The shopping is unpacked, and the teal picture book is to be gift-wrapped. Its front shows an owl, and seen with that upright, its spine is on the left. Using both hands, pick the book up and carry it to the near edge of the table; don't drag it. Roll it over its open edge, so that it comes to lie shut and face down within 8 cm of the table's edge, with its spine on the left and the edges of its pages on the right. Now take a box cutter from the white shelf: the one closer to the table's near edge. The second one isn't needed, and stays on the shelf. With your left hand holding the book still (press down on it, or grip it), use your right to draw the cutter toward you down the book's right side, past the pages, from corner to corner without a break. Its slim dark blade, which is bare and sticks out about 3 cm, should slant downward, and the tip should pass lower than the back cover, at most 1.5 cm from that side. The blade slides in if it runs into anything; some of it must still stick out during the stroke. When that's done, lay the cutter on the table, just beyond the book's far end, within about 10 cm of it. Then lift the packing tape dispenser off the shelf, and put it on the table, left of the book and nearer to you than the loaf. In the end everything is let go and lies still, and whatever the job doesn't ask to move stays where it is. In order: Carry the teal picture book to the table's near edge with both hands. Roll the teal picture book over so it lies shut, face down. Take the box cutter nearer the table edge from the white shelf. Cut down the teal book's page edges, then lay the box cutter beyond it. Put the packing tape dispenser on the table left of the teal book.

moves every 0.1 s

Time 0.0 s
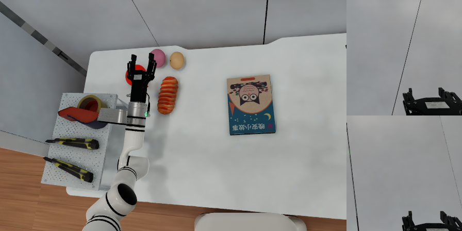C567 R583680354508491599598517494064e571645243 L431672358517478596594473478063e428649248

R489503492494496501500 L512505491493503500500
R478507484489492502500 L523510483487506501500
R487499484491494503500e561467500 L522512480487504502500e516525432
R490496482489494502500e552466498 L524509476486503498500e501515437
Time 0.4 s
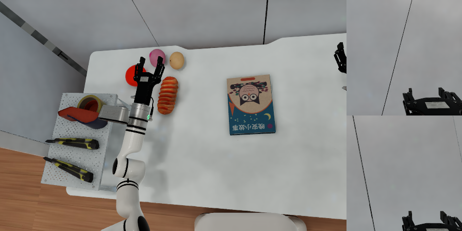C567 R575684349500503600598519500064e586637244 L440674355526490596592472473063e432656232

R485501481487492503500 L522513474485504499500
R492502488492495502500 L504515482489501501500
R491503487492495501500 L507512483489503503500
R481507482488492502500 L519512481486506502500
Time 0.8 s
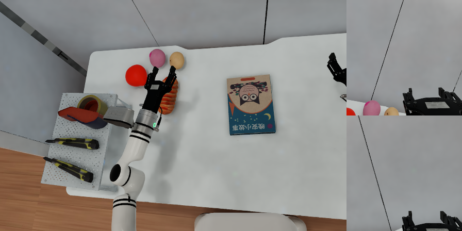C567 R568686343490518598597523506064e597627243 L449679347532508594589464472063e427656218

R485504487491494501500 L512508485491504504500
R488503489491495500500 L506511485490503505500e452485494
R479507484488492502500 L519513481486505503500e430472508
R484504489491494502500 L509508486490504504500
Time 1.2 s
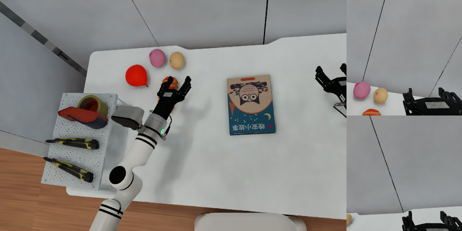C567 R560688337480531593596526512064e602619244 L458683339539524589588462472063e408650217

R487504490491495501500 L505509490490504503500
R480508485488492502500 L519511486487506502500e454459543
R484505489492493501500 L516505491492506503500
R486505491492494501500 L511503495493506504500
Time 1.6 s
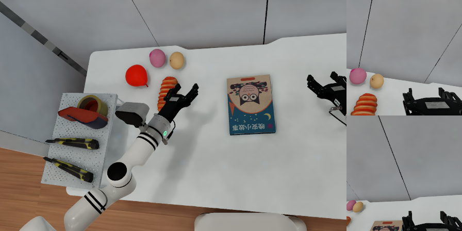C567 R554691332471543586594531516064e604612246 L464688334544538581587459472063e393637230

R478510487488492502500 L522512487487506502500
R483507490491494501500 L518505492491505502500
R485507492491494501500 L517504496491505502500
R479512488488492502500 L523513489487507501500
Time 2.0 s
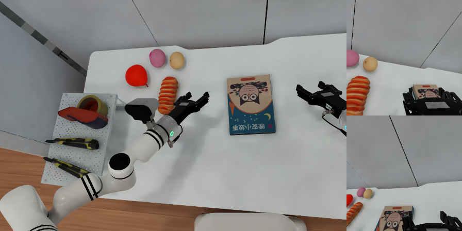C567 R546695327462554575591536520064e603607249 L472693328549553570586456473063e391626245

R484507492492494501500 L520505494492506501500
R485508493492494501500 L519507496492505501500
R480513491489492502500 L523516490487506501500
R484509494492493501500 L520508494491506501500e518474535
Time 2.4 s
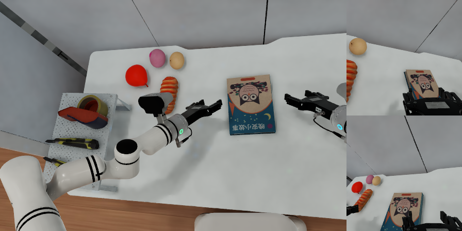C567 R538699324454563563588542523064e602606250 L480699324553563556584452475063e395617259

R486510493492494500500 L520505498492505501500e521474533
R483512492491494501500 L520509496491506502500
R483512492492493501500 L523507496491506500500
R493512492494496500500 L515503498496504500500
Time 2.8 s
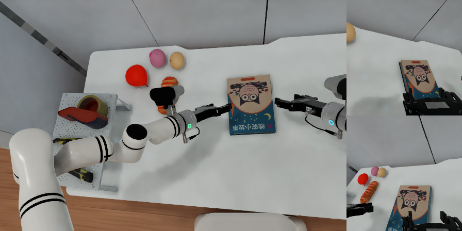C567 R532702322449568553586546525064e601608250 L487703322556570544583450475063e404609269

R496512491494496500500e482480525 L512503498497504500500
R494510493494496501500e470466541 L511507495495503500500
R487495503499492501500e470470535 L512505497495503501500
R483488510502492501500 L511503497496503501500
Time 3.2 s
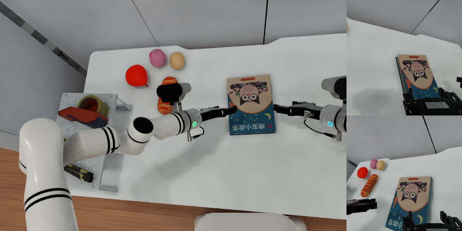C567 R530706319446571545584549523064e594602259 L490705320557573537582448476063e409606273

R489499500499495500500 L509502499497503500500
R491501499499497501500 L508503497497502500500
R492502499498497501500 L507504497497502500500
R493503498497497500500 L508504497497502500500
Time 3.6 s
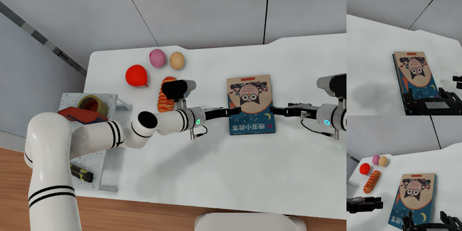C567 R528707318444572541583550524064e589601263 L493707319558575533582447476063e413605275

R493500500 L505503498
R495499500 L504501498
hold
hold
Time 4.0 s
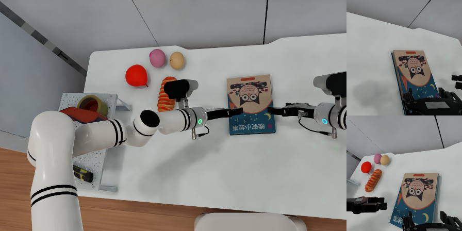C567 R526707318443572540582550526064e586601264 L494707319558575531582447476063e414606275

hold
R496512508 L499511509500501498500
R491524517 L498522518500502496500
R489518511 L496519510
R485517509 L499520505498501498500
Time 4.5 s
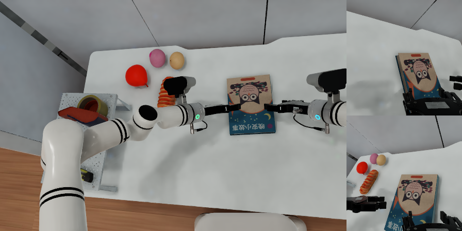C567 R525714323444573540583550525064e580607266 L493713325561573531579444475063e415614273

R489524516 L500523514499502496500
R490517511 L498519510e508532489
R488514499 L503517495e505524489
R495516498 L504517494
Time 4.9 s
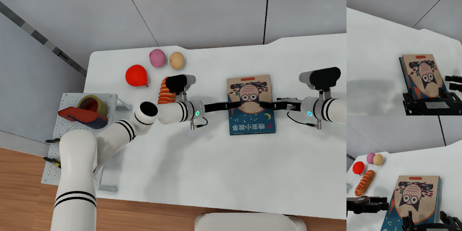C567 R522720328444572540583550526064e573615266 L493720328563571530577442474063e419624270

R495514498 L504515497
R491509497 L508509497
R491504498 L509504498
R491502499 L510501499
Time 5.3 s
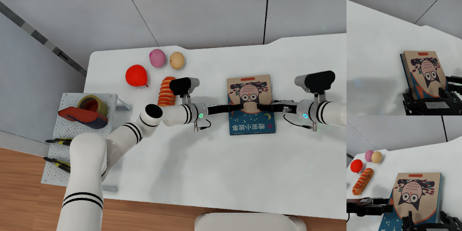C567 R520724327444573540583550526064e571618266 L495723328564571529577442475063e422627269

R491500499 L509500500
R491499500 L507500500e503505498
R494493500 L506493499e496499499
R493487499 L505488497
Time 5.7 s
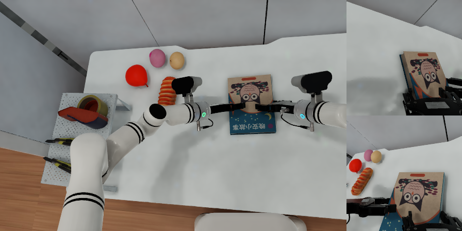C567 R519723327445574540584549525064e571616266 L496722328563572530578443475064e422627270

R494476500 L504478498
R494469501 L504471499
R494477502 L505478500
R494488502 L505489501
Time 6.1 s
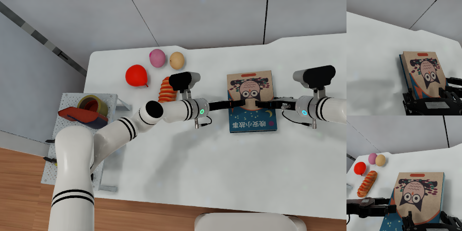C567 R519716327445573540584549525064e574609268 L497715328563572530578443475064e418621272

R494495500 L505497498
R494496499 L504498498
R493496499 L504498498
R493496500 L504497498
R494496500 L504498498
R494497499 L504498498
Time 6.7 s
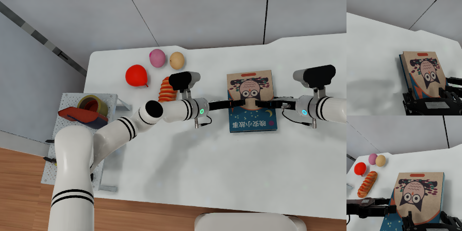C567 R519716327445573540584549525065e575609268 L497715328563572530578443474064e418620272

R494497499 L504498498
R494497499 L504498498
R494497499 L504498498
R494497499 L504498498
R494497499 L504498498
R494497499 L504498498
R494497499 L504498498
R494497499 L504498498
R499498488 L510499487
R504498477 L517499477
R510500467498502503500 L522499467499503499500
R511499466498502503500 L523498466500503499500
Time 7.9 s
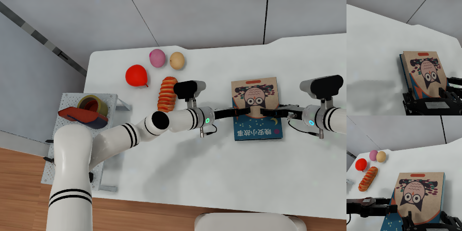C567 R523716319445573540584548526065e583609264 L501716320562572530578443475064e417619273

R507499474499502503500 L518497475
R507499475499502502500 L518497475500503499500
R508498469499502502500 L520498471
R509500470498501502500 L520498471500503499500
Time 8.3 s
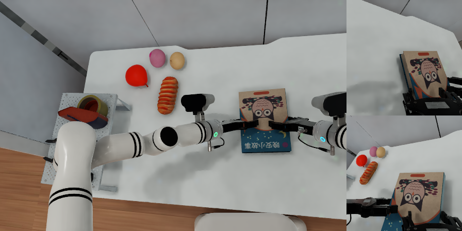C567 R528716308446574541584548524066e596611255 L506716310563572529578443473064e419617274

R510501470498502503500 L521497471500503499500
R509499469 L521498469
R508500470499502502500 L520498471500503499500
R509500470 L521498470499503498500
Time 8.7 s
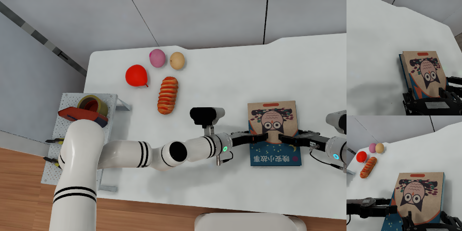C567 R534717298446573542584549523066e604613245 L511716300563572528577443472064e422618274

R510500466499502502500e517502474 L521499468
R508501469 L520499468
R508500471498502502500 L519499469499502499500
R509498468 L520499467500503499500
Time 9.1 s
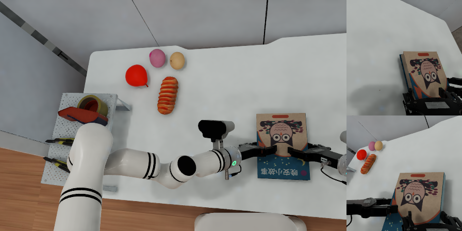C567 R539717287447573543584550521066e610613236 L517717289563573527577444471064e424622273

R508500470499501501500 L520499469499503498500
R508500471 L520498469499502498500
R509499468 L520498467500502499500
R508501470500500501500 L520498468499503498500
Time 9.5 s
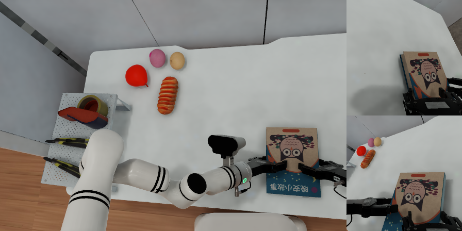C567 R545718276447573543585549520066e613612229 L523718278564573526577444470064e427627271

R502507485 L513505482499502498500
R496513494 L507512493
R493513497 L505512496
R493510497 L505509496e496514488
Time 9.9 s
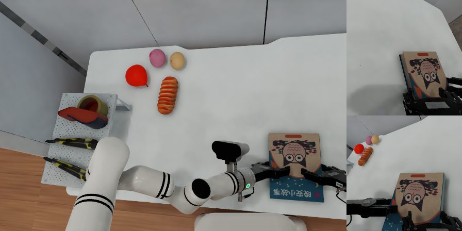C567 R546723274448573544585549519066e612614228 L524722276564572526576443469064e428632268

R502504497 L496503497e486509489
R510500496 L485500497
R500500500500500500500 L500500500500500500500
R500500500500500500500 L500500500500500500500
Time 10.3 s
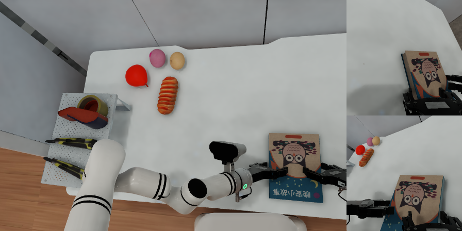C567 R546722275446571545584551520064e612615229 L523722276565572525576443469064e426632267

R498500494 L505496498
R502503494 L499499498
R502503497
R502502497
R502503497
R502503497
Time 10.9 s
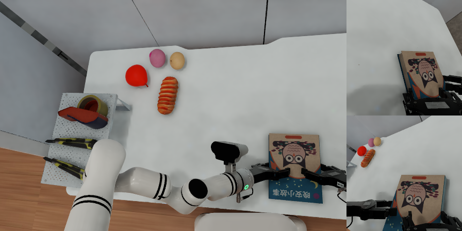C567 R546722274445571544583552520064e612614230 L524721275566571524575442468064e426632267

R505503497492500499500 L496500502495501497500
R508503497486500499500 L493500504490503494500
R507501500491499499500 L492501505493502496500
R505499506492499499500 L492502506493501498500
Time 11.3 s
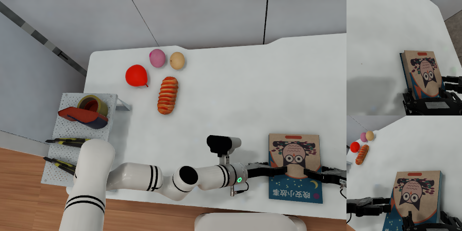C567 R548723272445577533583555510064e609609239 L522721275571569514570434473064e422631267

R506502501486500500500 L495501503489502497500
R502500508485498500500 L495502508487501498500
R496499511486497501500 L498503507486500500500
R493500510486496502500 L502502505486501501500
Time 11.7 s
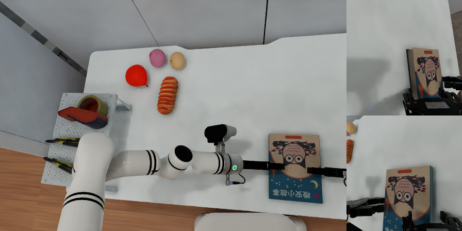C567 R550724272445582515582556494064e599603254 L521722277572569500568428486064e423627270

R492500509486496502500 L504501505486501502500
R492500506493496501500 L503500503492501501500
R493500503499497500500 L503499502e501504498
R499501498 Le496506496
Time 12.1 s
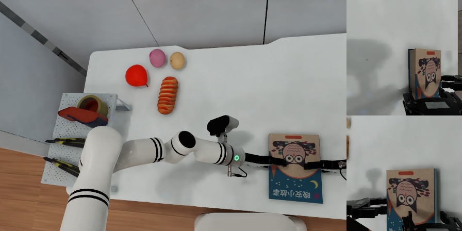C567 R548724274444582505582557491064e590603261 L522722278572569492569428493064e428625272

L498503500
L499502500
hold
hold
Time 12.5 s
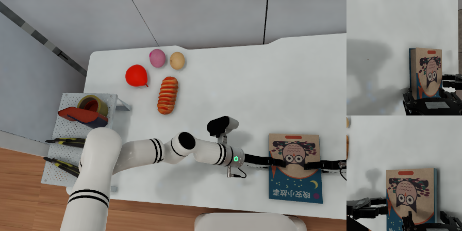C567 R548724274444583505582556491064e590603261 L522722277572569492569428493064e427626272

hold
hold
hold
hold
R496499503501500501500 L503500501
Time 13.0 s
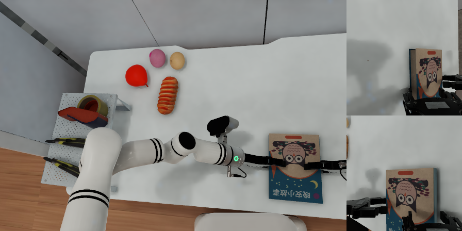C567 R548724274444583505582556491064e590603261 L522722278572570493569428493064e428626272

R492497505 L507500501
R491497504 L508499499
R492497502 L506498498
R495497501 L504496498
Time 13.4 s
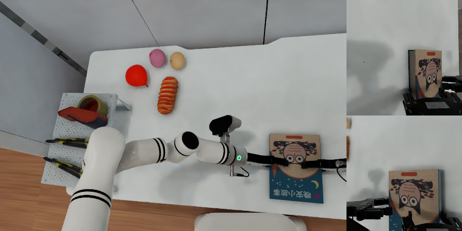C567 R547724275444583506582556491064e590602262 L524722278571570493569428492064e429626272

R494495501 L504495498e497502498
R494489500501501502500 L504490498e495499500
R492484500 L502486496500502499500
R491484493501505502500 L501486491500506499500
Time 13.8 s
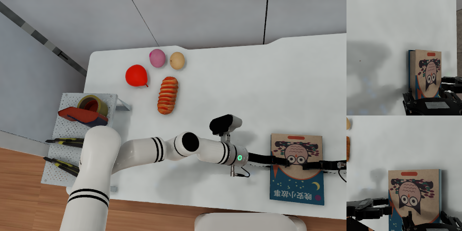C567 R547721274445583507582556490064e592600260 L524719277571570492569428492064e428625273

R489486487501508502500 L499488488500510500500
R488491477499513503500 L499492482499513500500
R488494475500515502500 L499494481500514499500e500504498
R488496472499516502500 L500496478499514499500e501510495
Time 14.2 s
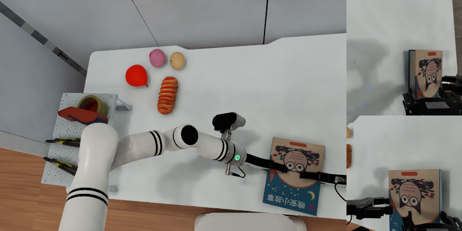C567 R543719266447583517581556480065e604600250 L522718273568571481568429479064e428623273

R490498472498516503500 L500499474498515499500
R493499480498512503500 L503498481498509499500
R494502484497511503500e500507497 L504499485498506498500
R493503491500508501500e495508507 L503502488499506499500
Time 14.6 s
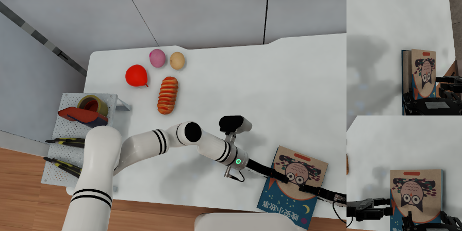C567 R542720257448582523575557467065e611605238 L522718267566570472564428472064e430626272

R493504497501504501500 L500507492499504500500
R495506500 L501507495e502512492
R497506501 L501507496e500513491
R498505502 L499509496
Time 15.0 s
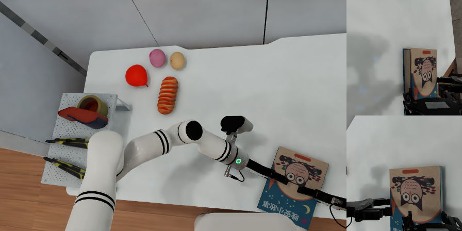C567 R541722256448582524574557464065e610608238 L522719266566569470563428471063e431629270

R499503501 L497510496
R501504500 L496510497
R506503498 L491509499
R511503496 L489501502
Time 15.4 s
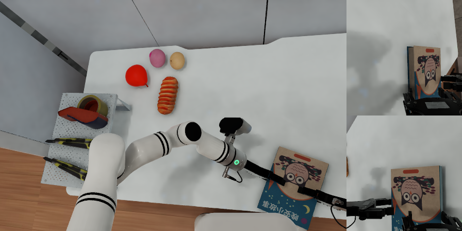C567 R542723255447581525573558465064e611608236 L520722266565569469563428470062e430630270

R508501487499497504500 L481490509501500504500
R502497482500494508500 L475481513502500507500
R498497481501490509500 L476477515504501507500e479472511
R494495484501491510500 L474478516505500507500e480473509
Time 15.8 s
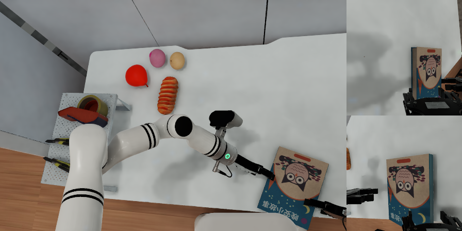C567 R543722247438576519569565466064e611609236 L511715270559575471569434470062e424621273

R490492488502492512500 L472478513505501507500
R492495484501493511500 L473480515504501507500
R491498484501492511500 L475479516504501507500
R490500483500493511500 L474479514504501508500
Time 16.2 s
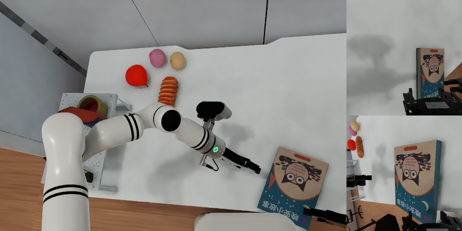C567 R540721241425565512561575473064e608614239 L501707274551582474575443467062e418610276

R491502483499494510500 L475480513504501507500
R493501490499496507500 L484487509503501505500e491490499
R494505494500496505500 L487491507502501504500e492496498
R495508496500497505500 L486492504501501504500
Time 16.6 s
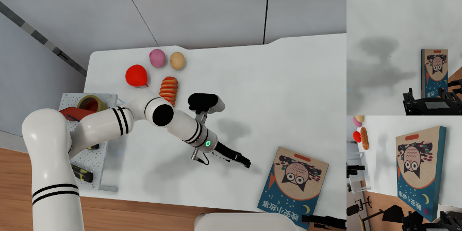C567 R539722238419558507555580475064e604621238 L495701278545586477578449464062e416603277

R495509494500497505500 L486491504501501504500
R495507495500497504500 L490492505501501503500
R496506496500498503500 L491494503
R497504497500499503500 L493494503501500502500
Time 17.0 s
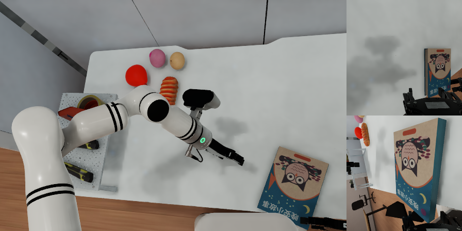C567 R537725236416554505552582476064e601628237 L491699280542588477580452464062e415600277

R497504496500499503500 L493495503
R497504497500498502500 L494495502501501502500e496499498
R497504497500498502500 L493495502e496500498
R498503498 L494497500
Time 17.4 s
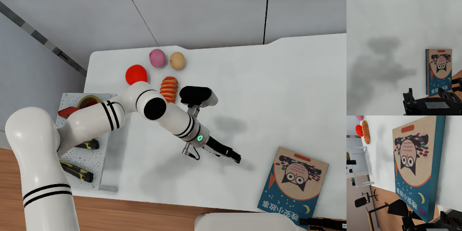C567 R537726235415552503550584477064e599631235 L489697281540589479581454463062e414599276

R499502498 L496499500
hold
hold
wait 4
R492500505499499501500
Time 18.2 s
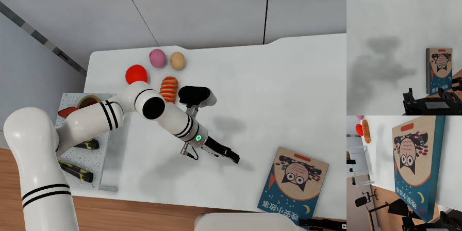C567 R536727235414551503549584477064e599632235 L488696281540589478581455463062e413598276

R484500510
R485496510
R491492506
R498486504501500500490
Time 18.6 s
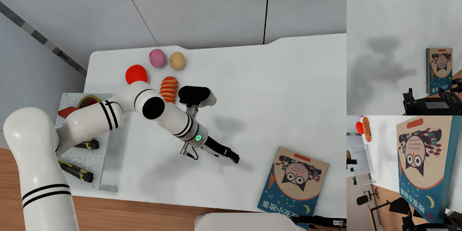C567 R532725237414551501549584477063e598630238 L488696281540589478581455463062e413598276

R501481504501500500490
R499474506501500500482
R498473507501500500487
R495474508501501500482
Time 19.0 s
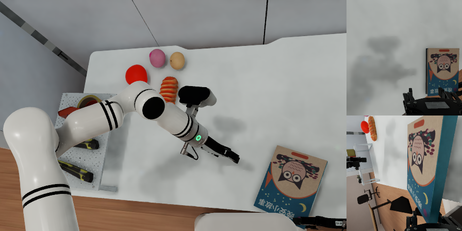C567 R530716237414551501549584477043e601622242 L488696281540589478581455463062e413598276

R494478509501501500488
R495485508501501500486
R497492506501500500491
R499496504501500500469
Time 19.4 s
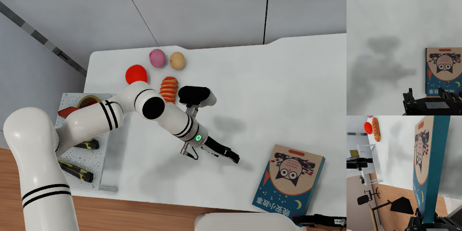C567 R529711238414551501549584477025e603617244 L488696281540589478581455463062e413598276

R499498504501500500473
R499498503501500500479
R499499503501500500479
R499499503501500500479
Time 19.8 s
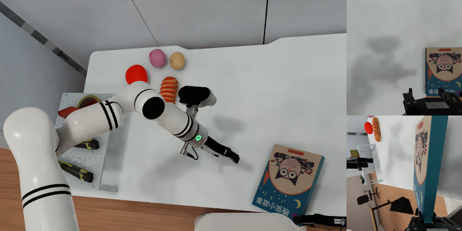C567 R529711239414551501549584477022e603616245 L488696281540589478581455463062e413598276

R500499503
R500499502
hold
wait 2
R494492503496500493490
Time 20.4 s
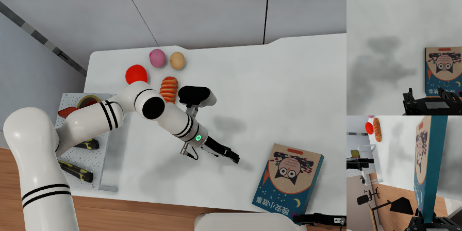C567 R528710239415552501551583476022e603614246 L488696281540589478581455463062e413598276

R489484505493500485490
R488482508492500482490
R488483508493499481490
R487485509492499481490
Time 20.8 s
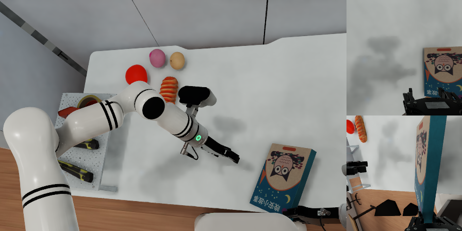C567 R522704242430571494569565468022e600596254 L488696281540589478581455463062e413598276

R487486508492499481490
R485488508492499482490
R485490505491500482490
R484493504491500481490e468491522
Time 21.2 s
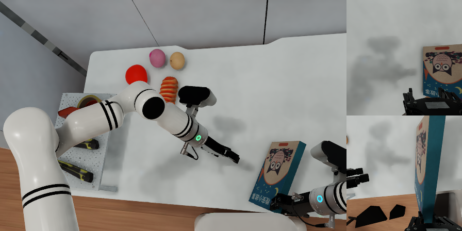C567 R515699246450585485582541459022e591587261 L488696281540589478581455463062e413598276

R483495504493497481490e452489527
R481496505492497482490
R479497507492498482490
R477500507492498482490
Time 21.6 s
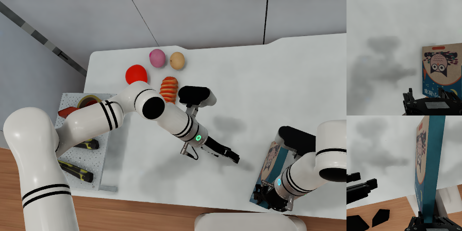C567 R508697250473593475589515458022e572584270 L488696281540589478581455463062e413598276

R479503505491498482490
R487503501494499489527
R496502496498499496527
R502502497500499499523
